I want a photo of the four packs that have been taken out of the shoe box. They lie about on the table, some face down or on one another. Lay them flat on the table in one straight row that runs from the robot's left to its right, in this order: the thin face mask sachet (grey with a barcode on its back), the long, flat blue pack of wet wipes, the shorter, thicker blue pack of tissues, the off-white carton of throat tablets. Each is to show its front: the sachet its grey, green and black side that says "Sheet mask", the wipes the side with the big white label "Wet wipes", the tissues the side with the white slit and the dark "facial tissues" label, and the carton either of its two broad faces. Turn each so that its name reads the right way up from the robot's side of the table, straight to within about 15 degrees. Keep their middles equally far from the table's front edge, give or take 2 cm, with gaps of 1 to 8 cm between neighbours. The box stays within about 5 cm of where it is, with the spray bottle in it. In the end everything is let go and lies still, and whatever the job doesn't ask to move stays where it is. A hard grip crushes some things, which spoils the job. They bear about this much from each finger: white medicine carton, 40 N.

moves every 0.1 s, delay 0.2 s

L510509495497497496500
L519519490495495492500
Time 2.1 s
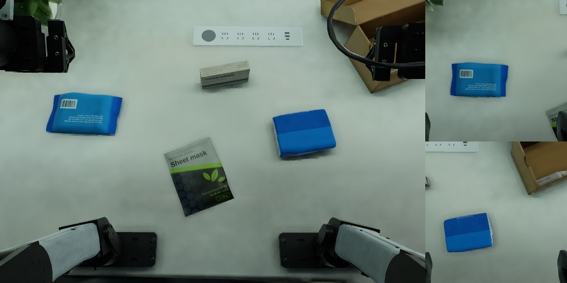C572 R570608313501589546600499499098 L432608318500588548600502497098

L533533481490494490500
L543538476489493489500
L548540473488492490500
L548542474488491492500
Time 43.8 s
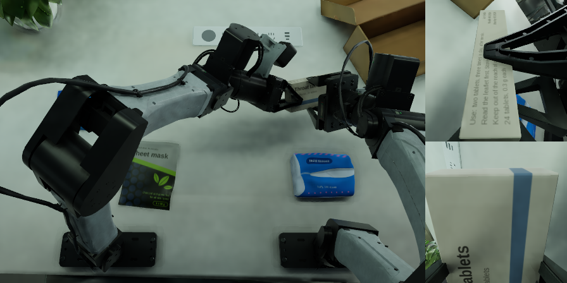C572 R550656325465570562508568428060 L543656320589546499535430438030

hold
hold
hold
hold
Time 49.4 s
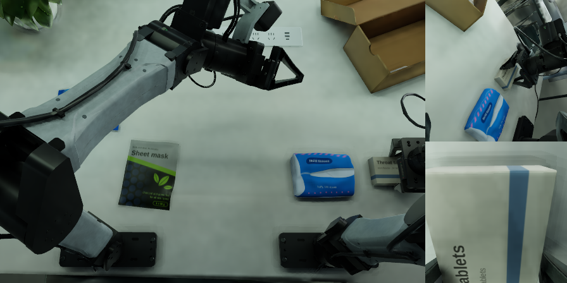C572 R602683286499600501499501400076 L530632320587549500540428444097

R500493501501500500500 L412533503463451527500
R498491500500500501500 L411533502464451527500
R496483498499500502500 L411535500464451527500
R495474497499500502500 L411536498464451527500
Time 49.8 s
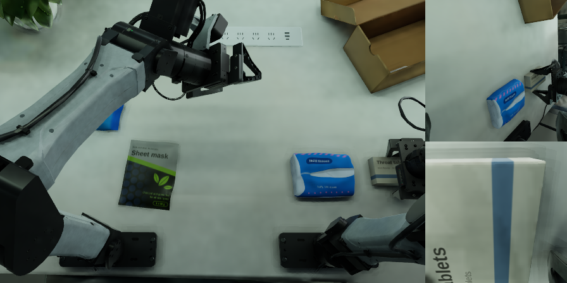C572 R601684284497600498499498400083 L508641322570570513571430492097

R493459501501496500500 L412533498466451526500
R490448504502492498500 L413530500468452526500
R473444514507478494495 L414531501468453527500
R455445523510467491495 L414532499468453527500
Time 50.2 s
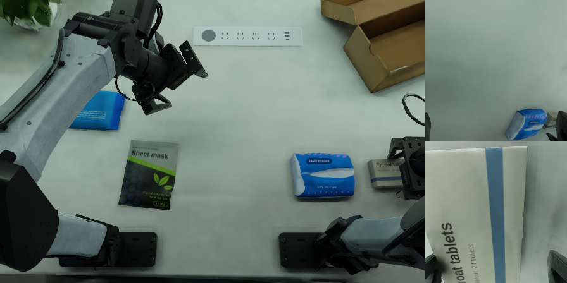C572 R599677284496600497500497400083 L482650324544589514575455548097

R440449527513459490491 L414531497468454528500
R438453528514458489493 L414529495468455528500
R438456529515458490491 L420526495471460526500
R439456533517457490493 L427524494473464524500
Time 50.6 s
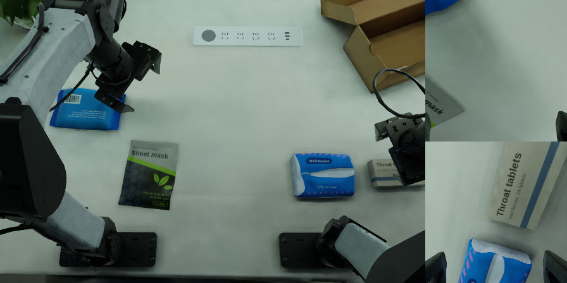C572 R585660291506599509535507407074 L458660328519598501550490586097

R437454536520456491492 L444519494478474518500
R435452538522456492495 L459515497483481513500
R432451538523455493500 L476507493488489509500
R430450541525454495500 L486502489491494506500
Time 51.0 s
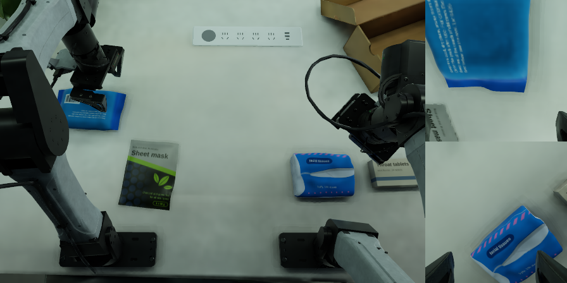C572 R563648300505596528577514438063 L438668332503599484518515597097

R433452539525457498500 L491499486492497505500
R436455537524460500500 L493498487493498504500
R449463530519470502500 L493499488493498504500
R458468523515478503500 L493499488493498504500
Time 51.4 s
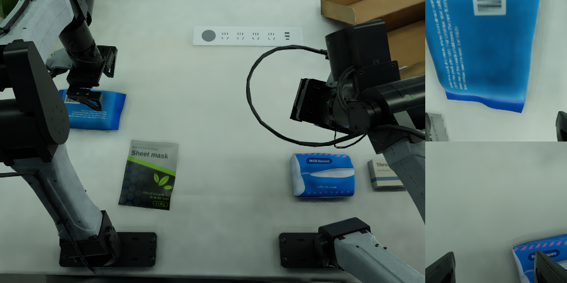C572 R542636308492589544597516484062 L435670333501598481512519597097

R473475516511487504500 L494499490494498503500
R482479512509492505500 L496500493495499502500
R487482509508496505500 L497501495497499501500
R488483509507497505500 L499501498
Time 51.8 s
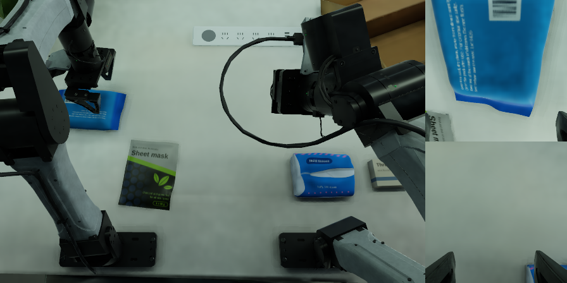C572 R533632313484586549599515505062 L434669331498597477510523597097

R489483509507497505500
R489483509507497505500
R490486508506498505500
R493491505505498504500
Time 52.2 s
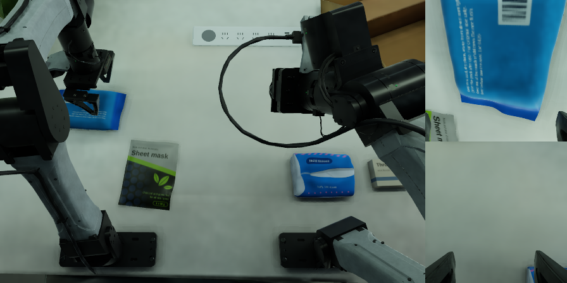C572 R532630314483585550599516507062 L433669330498597475509525596097

R496495502503499502500
R498497500
hold
hold
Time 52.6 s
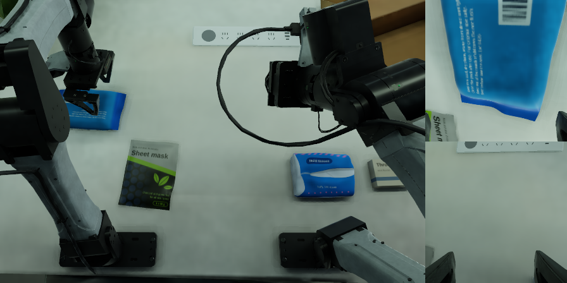C572 R530628316479582554598519510062 L433669330498597475509526596097

R502500499
R502501499
R502501499
R501502499
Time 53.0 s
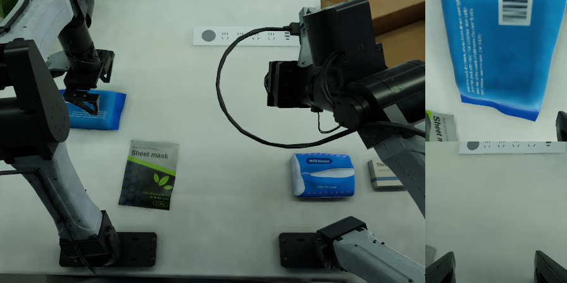C572 R529627315479581554598519510062 L433669330498597475509526596097

R501502499
R501502499
R501502499
R501502499
R501502499 L502511505502499500500
R501502499 L504522509504498500500
L504529506503498500500
L504530502501499499500
L503523499
L503516497500500499500
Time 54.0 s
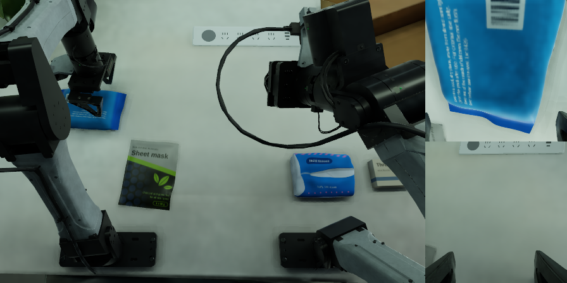C572 R529627315479581554598519510062 L433675331498597476508524597097

L503509495
L503505495
L502505498504501500500
L502505501507501500500
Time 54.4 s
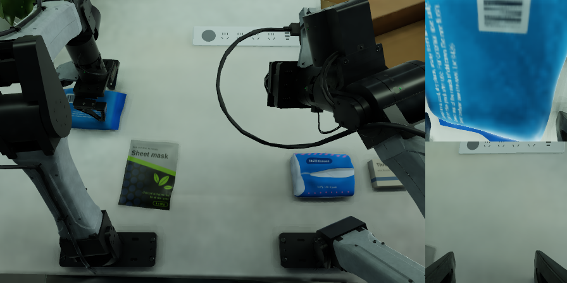C572 R529627315479581554598519510062 L433679330498597476508524597097

L502504505514501499500
L502505507519501498500
L502506505520501498500
L501505504520501498500
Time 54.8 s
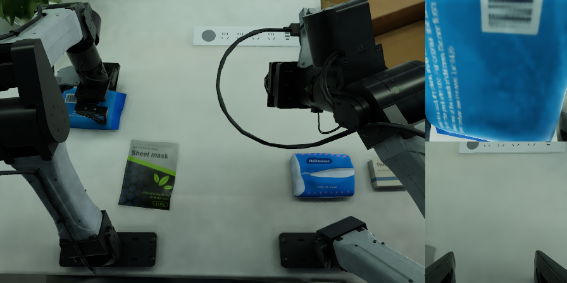C572 R530627315479581554598519510062 L434681329498598482507519598097

L501505504516501498500
L501505503513501499500
L501505503510502499500
L501505502509502499500
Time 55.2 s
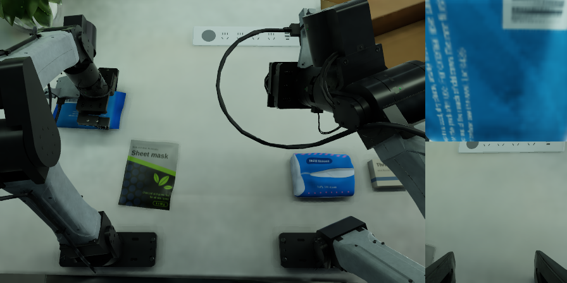C572 R530627315479582554598519510062 L434683328500600497507503600098

L501506496505501499500
L501507490502501499500
L501504493498501499500
L501501496494501499500
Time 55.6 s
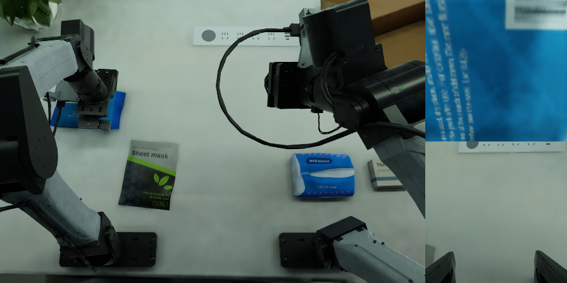C572 R530627315479582554598519510062 L434683328500600503507497600098

L501501496494501499500
L501500496495501499500
L501499496
L501499496
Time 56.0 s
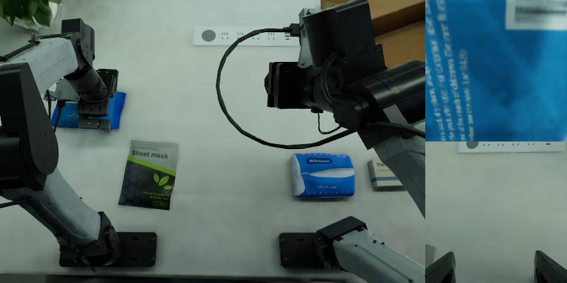C572 R530627315479582554598519510062 L434684328500600500507500600098

L501499496
L501499496
L501499497
L500499498
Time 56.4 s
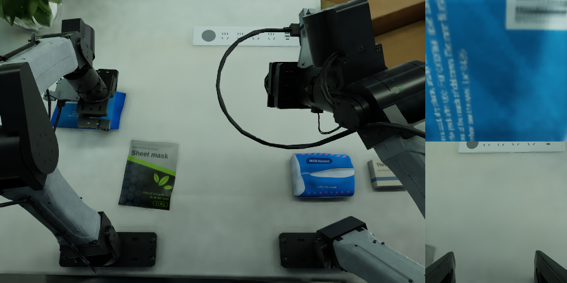C572 R530627315479582554598519510062 L434684327500600500507500600098

L500500498
hold
hold
hold
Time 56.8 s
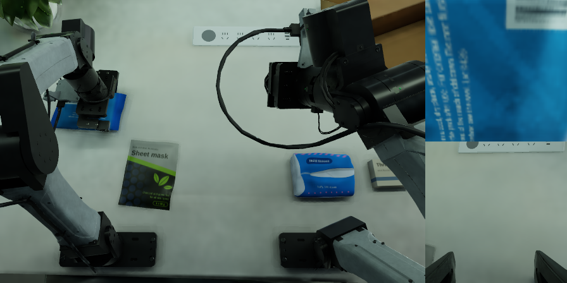C572 R530627315479582554598519510062 L434684327501600498508501600098

R487502499502502505500 L500500500501500501460
R475505497504503509500 L500500500501500501460
R462512491504501512500 L500500500501500501460
R456513489505500513500 L500500500501500501460
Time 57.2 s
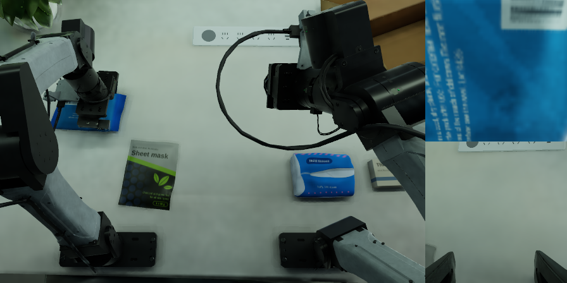C572 R528629314478582553597520510062 L434684327501600498508502600093

R464513490504499510500 L502487497499501499460
R473511491503498506500 L504474493498502498490
R486502500503500504500 L517458498506511493490
R492496504504501503500 L529443506517520488490
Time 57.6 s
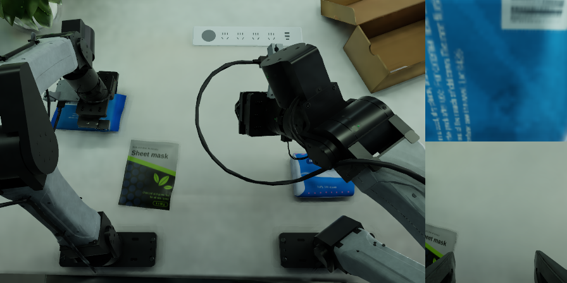C572 R516637306468580550595529515062 L434683326501600497508503600093

R496493507504502503500 L550437509532533483490
R497494507504502502500 L567441505541543479490
R498495506504502501500 L579455495544550479490
R498495505503501501500 L581461497547552479490
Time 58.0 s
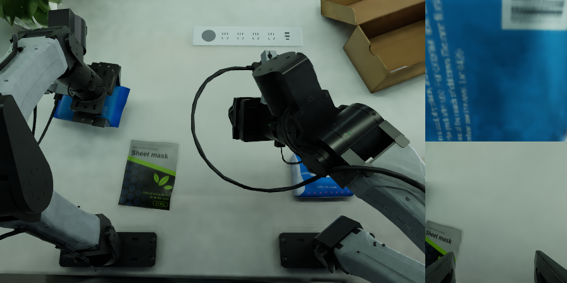C572 R514638305466580550594531516062 L442670324513599511525486596093

R499496504503501501500 L579464501551551479490
R499497503 L579461504555551479490
R500498502 L579459505559551479490
L580456505562551479490
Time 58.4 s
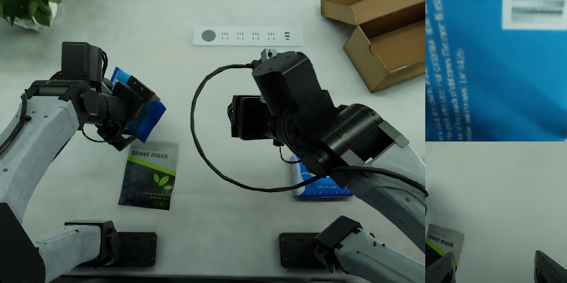C572 R513637306465578552594531515062 L464664314543586529557450565093

L579455503564551478490
L578454500566550477490
L571460498562545477490
L565468495556541478490
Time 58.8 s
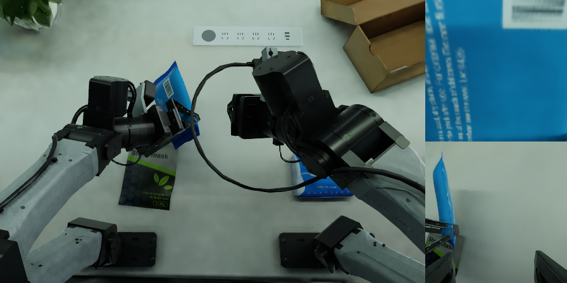C572 R513636307465577553594531515062 L486665308572562531563423509093

L549480494541531482490
L536488495528523486490
L524481501523515488490
L517475505520510489490
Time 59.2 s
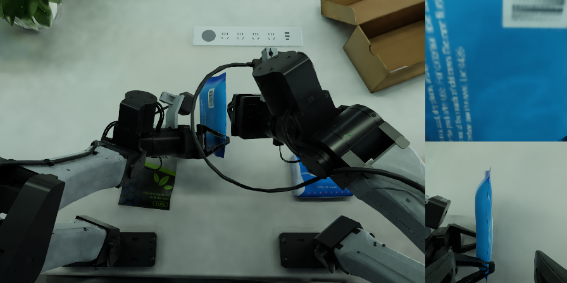C572 R513636307465577553594531515062 L501669302588545518548419467093

L513471507519508490490
L512471506517507491490
L511474505515507492490
L511475505514507492490
